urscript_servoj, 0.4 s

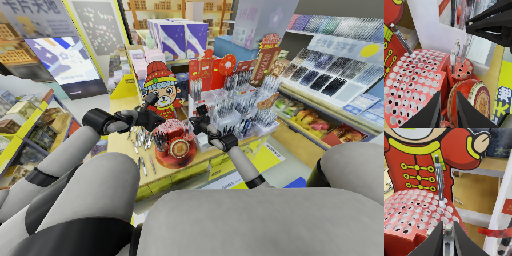R joints 9 15 -26 -122 3 26 -13, 559 50 247, 75 63 -19, 65 -76 0, 9. L joints 16 63 26 -144 52 46 -29, 490 185 303, 57 -60 -56, -73 -68 0, 14. Torso joints 709. Base. Camera 64 63 676, 71 -3 -71, -2 -100 2
servoj([0.1511, 0.2565, -0.4526, -2.1230, 0.0452, 0.4567, -0.2319]) # right
rq_move(230) # right
servoj([0.2780, 1.1075, 0.4501, -2.5197, 0.8994, 0.8070, -0.5104]) # left
rq_move(217) # left
set_torso([0.709])
set_base([0.000, 0.000, 0.0000])

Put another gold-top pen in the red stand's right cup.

servoj([0.1594, 0.2565, -0.4514, -2.0944, 0.0371, 0.4216, -0.2364]) # right
rq_move(255) # right
rq_move(214) # left
set_base([0.000, 0.000, -0.0002])
